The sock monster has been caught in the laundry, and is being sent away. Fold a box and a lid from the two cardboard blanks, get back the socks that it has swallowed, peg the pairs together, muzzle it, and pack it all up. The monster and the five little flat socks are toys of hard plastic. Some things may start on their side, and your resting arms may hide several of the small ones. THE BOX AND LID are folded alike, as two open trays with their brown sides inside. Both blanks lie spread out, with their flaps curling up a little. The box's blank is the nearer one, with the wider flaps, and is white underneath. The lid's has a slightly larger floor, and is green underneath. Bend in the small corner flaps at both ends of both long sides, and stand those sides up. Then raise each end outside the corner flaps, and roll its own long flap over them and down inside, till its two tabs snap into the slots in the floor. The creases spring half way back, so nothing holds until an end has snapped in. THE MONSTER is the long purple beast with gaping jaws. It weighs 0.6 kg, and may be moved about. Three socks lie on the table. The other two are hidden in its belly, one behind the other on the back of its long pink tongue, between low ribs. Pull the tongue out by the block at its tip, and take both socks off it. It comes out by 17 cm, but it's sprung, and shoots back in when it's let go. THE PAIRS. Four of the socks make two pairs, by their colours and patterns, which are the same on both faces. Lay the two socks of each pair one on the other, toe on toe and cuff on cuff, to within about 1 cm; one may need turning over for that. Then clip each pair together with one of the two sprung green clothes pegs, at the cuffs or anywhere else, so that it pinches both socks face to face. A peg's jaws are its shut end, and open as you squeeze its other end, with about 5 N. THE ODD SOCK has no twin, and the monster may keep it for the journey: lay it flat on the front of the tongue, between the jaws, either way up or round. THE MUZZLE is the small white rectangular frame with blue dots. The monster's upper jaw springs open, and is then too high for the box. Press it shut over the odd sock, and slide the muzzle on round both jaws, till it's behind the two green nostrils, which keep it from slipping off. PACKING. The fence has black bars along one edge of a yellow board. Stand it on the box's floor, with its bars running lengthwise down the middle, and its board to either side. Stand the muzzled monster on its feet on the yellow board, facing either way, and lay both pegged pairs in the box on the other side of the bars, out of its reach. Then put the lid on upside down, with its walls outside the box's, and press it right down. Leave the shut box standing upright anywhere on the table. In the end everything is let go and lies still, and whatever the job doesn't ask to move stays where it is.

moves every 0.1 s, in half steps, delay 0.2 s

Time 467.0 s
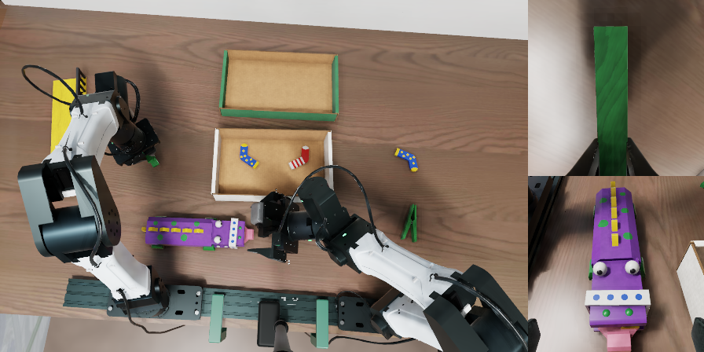C572 R495705288415552504506503600090 L434716334513599505584487553015

L531480508535506450490
L533476510535508450490
L531476512537508447490
L531476512539508447490
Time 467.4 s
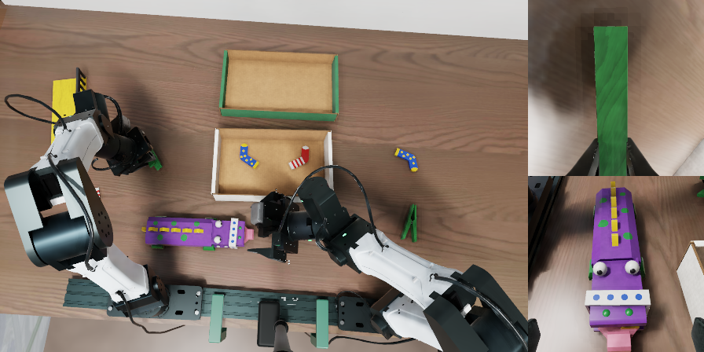C572 R495705288415552504506503600090 L435719333534593517577462551015

L531480510537506447490
L533486508535508448490
L530490506532508446490
L528496506527506456490
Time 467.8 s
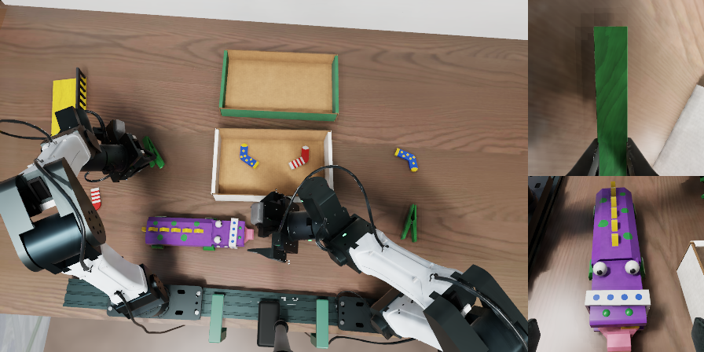C572 R495705288415552504506503600090 L436719334553579531566439544015

L525496508524506468490
L523496509518506477490
L517492509515504483490
L513496507511502487490
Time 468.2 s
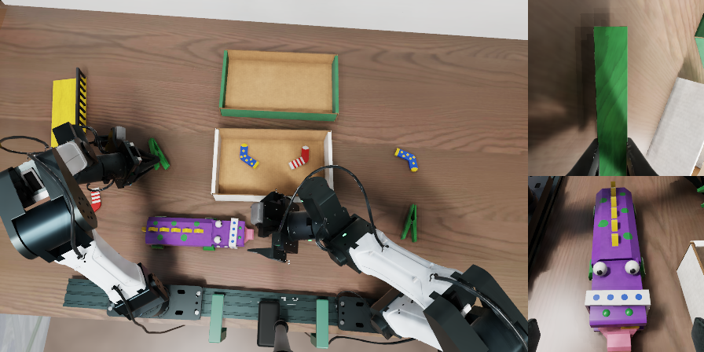C572 R495705288415552504506503600090 L438722333566566537555425537015

L511496507509502489490
L510500505507502489490
L508504505507502491490
L508504503505502492490
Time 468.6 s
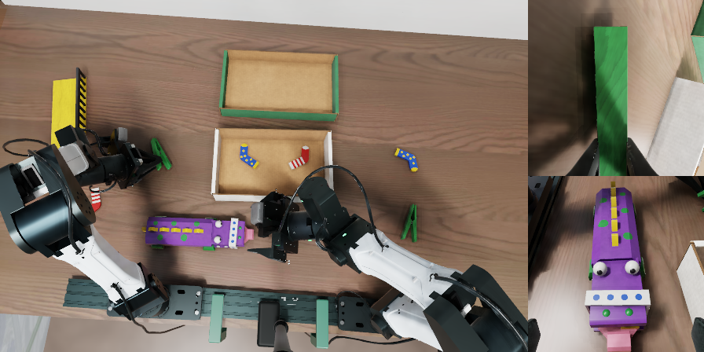C572 R495705288415552504506503600090 L438724334568563538553422534015

L508502501504500494490
L508502499
L508502499
L506502498
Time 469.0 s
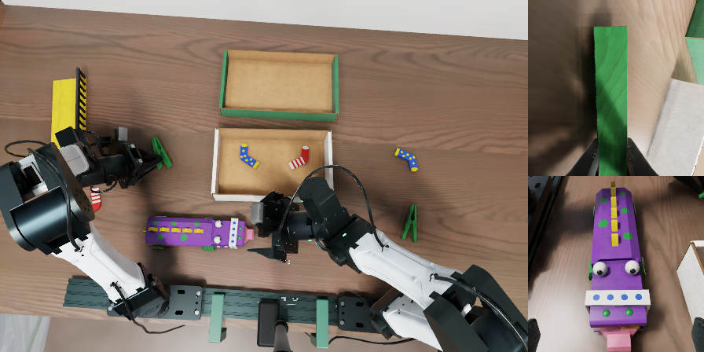C572 R495705288415552504506503600090 L439724335569560540551420532015

L506502498
L506502498
L506502498
L506502498
L506502498
L506502498
L504502498
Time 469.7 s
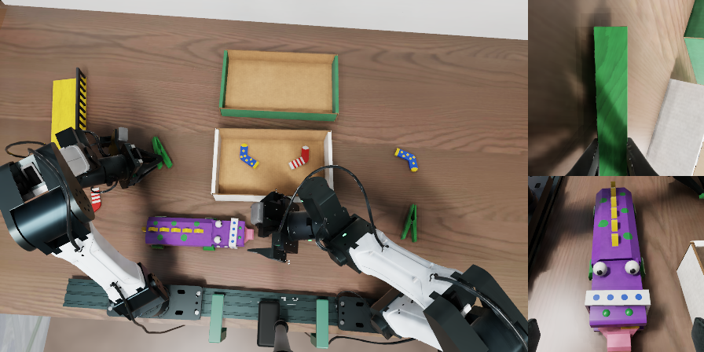C572 R495705288415552504506503600090 L439724335569559541551420531016

hold
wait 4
L502502500498500498514
L500502500498500500508
L500502500498500500506
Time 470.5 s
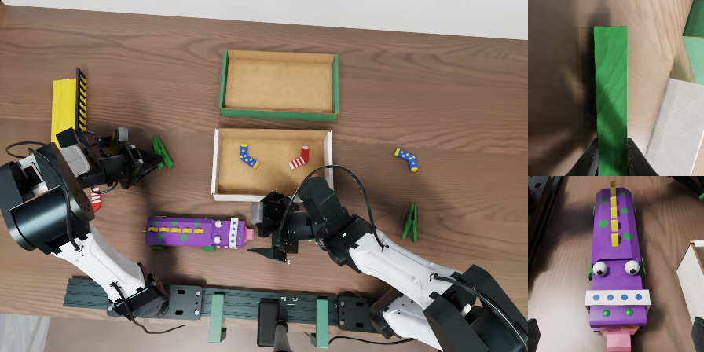C572 R495705288415552504506503600090 L439724335570559541550419531016

L498496502
L498494502
L498494502
L498494504
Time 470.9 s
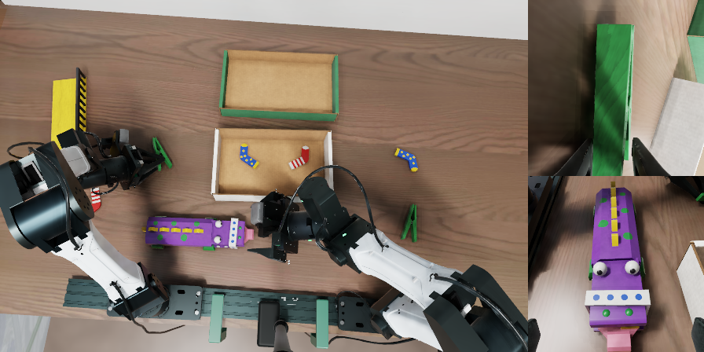C572 R495705288415552504506503600090 L439725334570559540550419532024

L488494497
L475494490
L467492488
L457490491506502506500
L456466497511504507500
L454442501511504509500
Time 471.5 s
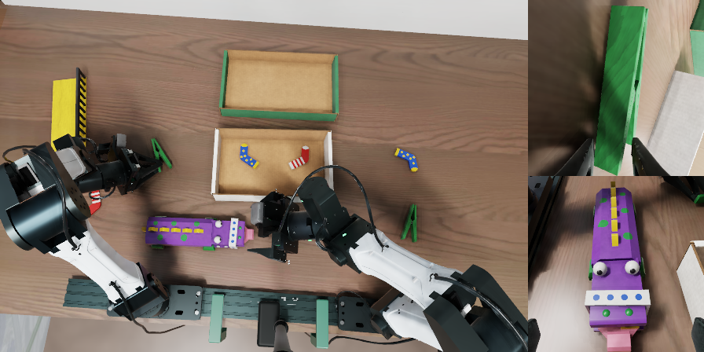C572 R495705288415552504506503600090 L438725331572558538547419536024

L457416509517504511500
L457396517523504512500
L464410524525504514500
L470438528525504514500
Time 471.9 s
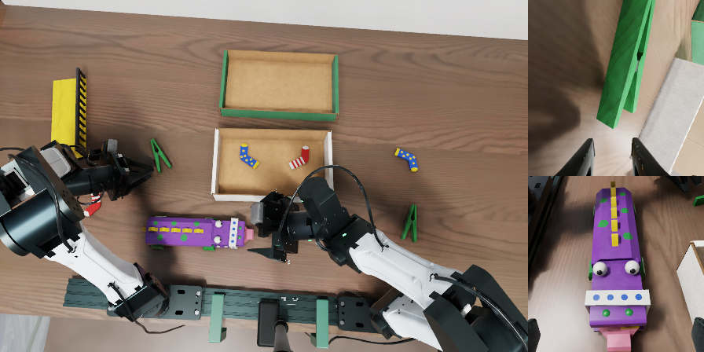C572 R495705288415552504506503600090 L434720326573559535544420541023

L479460521519504511500
L483466517517502509500
L483466521517500509500
L483466521517500509500
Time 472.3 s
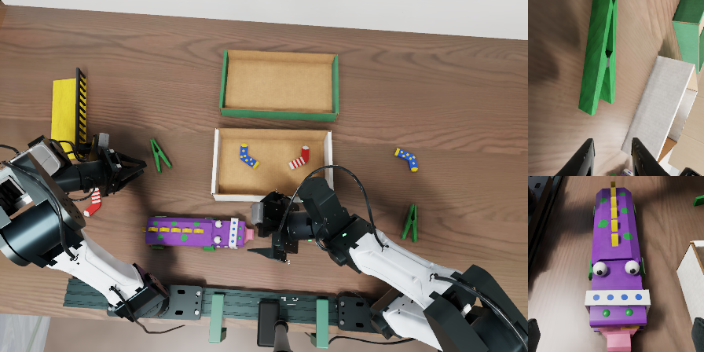C572 R495705288415552504506503600090 L432715327572559536547420537023

L483466521517500509500
L483466519515500507500
L483466519515500507500
L483466521517500509500
L483466521517500509500
L483466521517500509500
L483466521517500509500
L483466521516500507500
L483466521515500507500
L483466521517500509500
L483466521517500509500
L483466521517500509500
L483466521516500507500
L483466521516500507500
L485470519515500507500
L487472517513500507500
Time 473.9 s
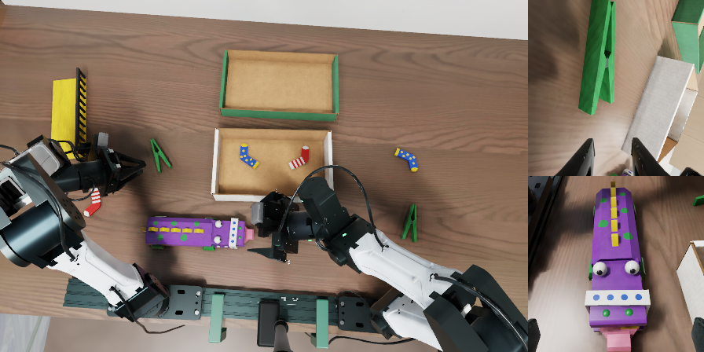C572 R495705288415552504506503600090 L431714327572559536548420536023

L489472517512500505500
L489472517512500505500
L489474517512500505500
L489474517512500505500
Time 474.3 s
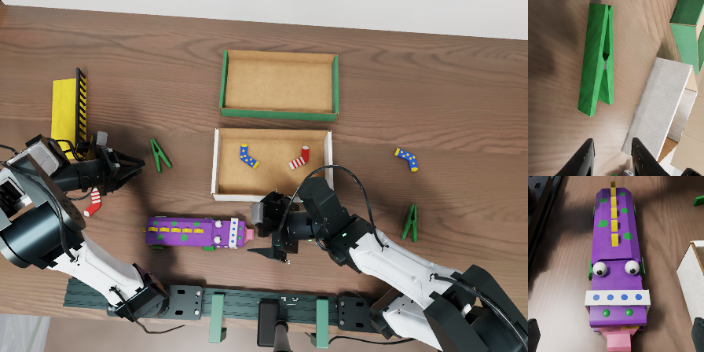C572 R495705288415552504506503600090 L431714327572559537548420536023

R509500517503496486493 L489474517512500505500
R518502535506490472493 L489474517512500505500
R522494555516486465489 L489474517512500505500
R522490565524482464492 L489476515510500505500
R524494565526480462488 L493484511508500501500
R526500564525478460492 L498492504
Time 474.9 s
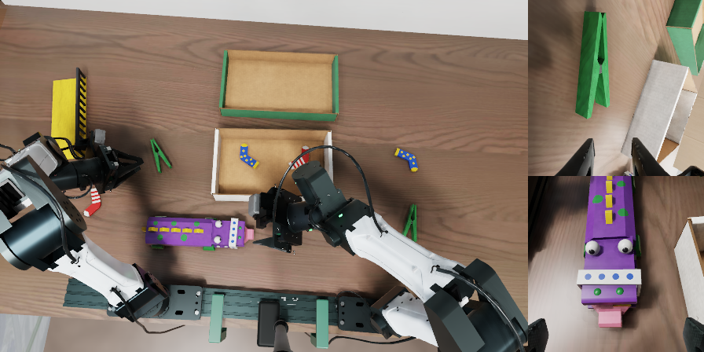C572 R498706292425566498503506600079 L430712328571560538550420533023

R528502564525478458489 L500496502
R530504566523478458492 L502496502
R532504566523480456488 L502496502
R534506566521480454491 L502496502
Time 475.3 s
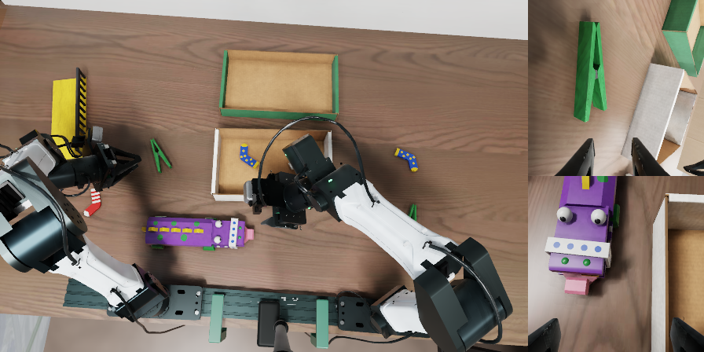C572 R502705301441581496494500600064 L430711329570560539551420532023

R536506566521480454491 L502496502
R538508566519480455495 L502496502
R540508563517480453494
R540508563517482451500
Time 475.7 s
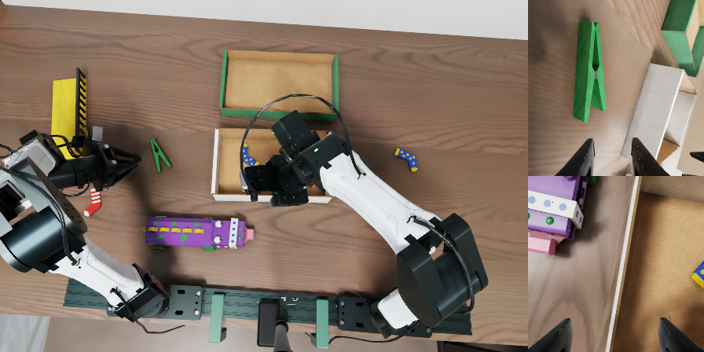C572 R506705310462592498483495598050 L430711329570559540550420531023

R540506563517482451494
R540506561517480451500
R540506561515480451494
R540506559515480449495
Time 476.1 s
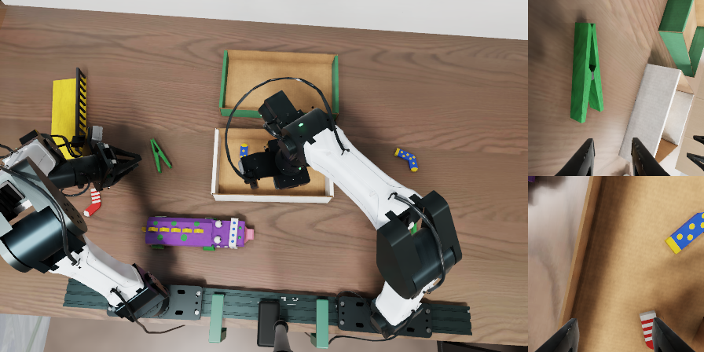C572 R511705320484599502474494596043 L430711329570559540550419531023

R538508556515480449492
R536508554513480449494
R533516548512480447500
R533526544512480447500
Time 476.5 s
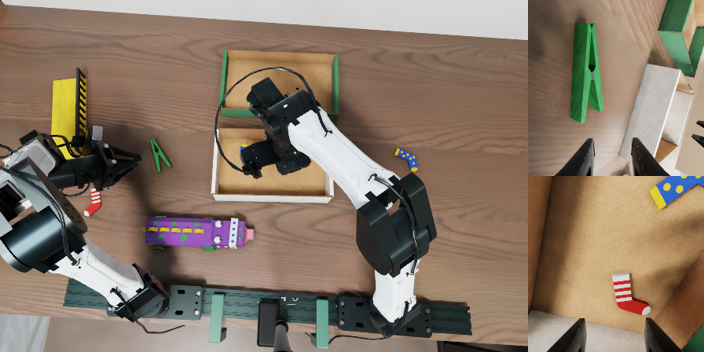C572 R516706329508599507464496593034 L430711329570559540550419531023

R526522526509484459500
R519524513506488474500
R513522507503492484500
R510528499501494488500
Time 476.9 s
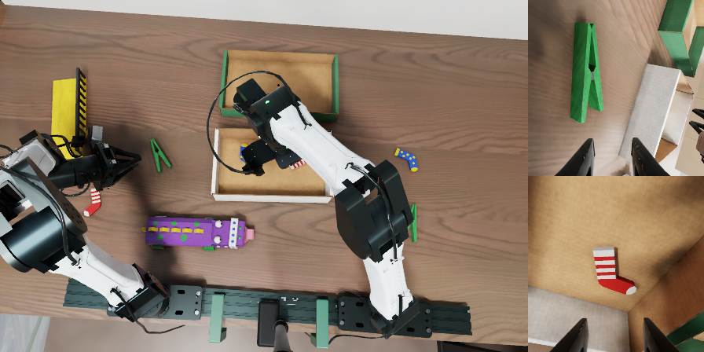C572 R519709335527595514457500590032 L430711329570559540550419531023

R510534493497496488500
R511538487495496488500
R509540485493496488500
R511540483493496488500
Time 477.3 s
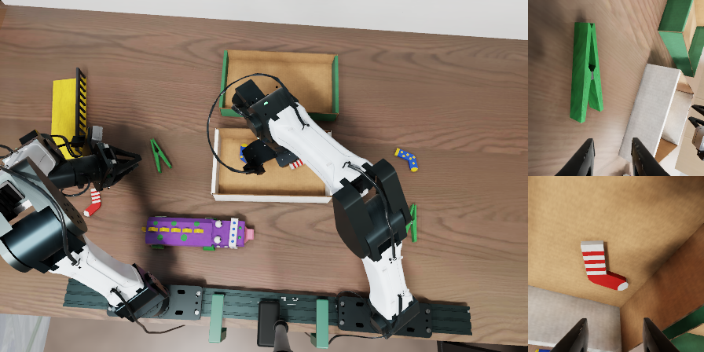C572 R519711337529594518456497590032 L430711329570559540550419531023

R509540485493496488500
R511534483493496490500
R511528485493496490500
R511524483493496490500
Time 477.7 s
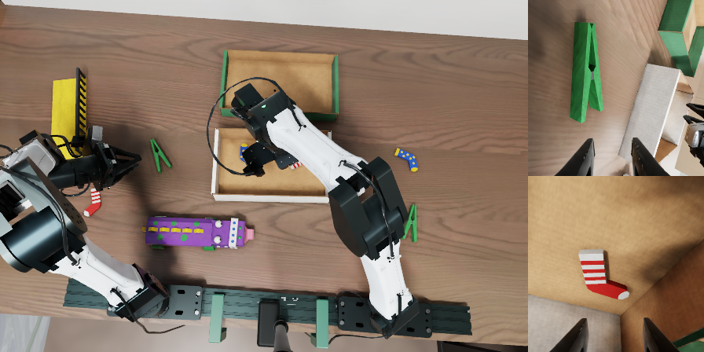C572 R519714337530594517455498589032 L430711329570559540550419531023

R509520485493496490500
R509520485493496490500
R509520485493496490500
R509520485495496492500
R509518485495496492500
R507516487495498492500
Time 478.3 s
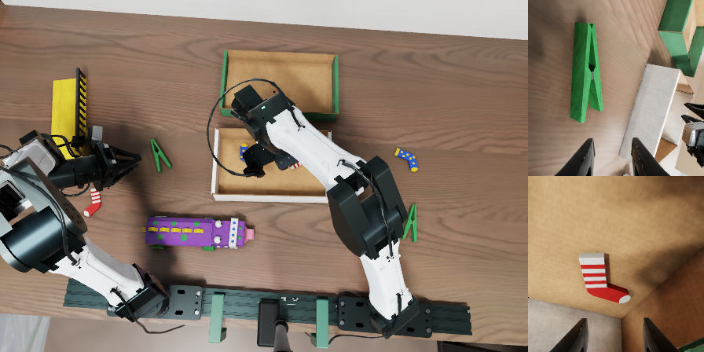C572 R519715337531594517455498589032 L430711329570559540550419531023

R505512492496498494500
R505512492496498494500
R506510494
R506508494
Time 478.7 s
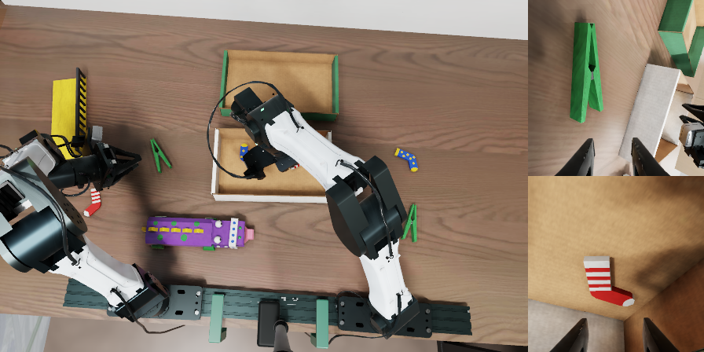C572 R520716336532593517454500589032 L430711329570559540550419531023

R504508494
R504508494
R504508494
R504508494
R504508494
R504508496
R504506496
R504504496
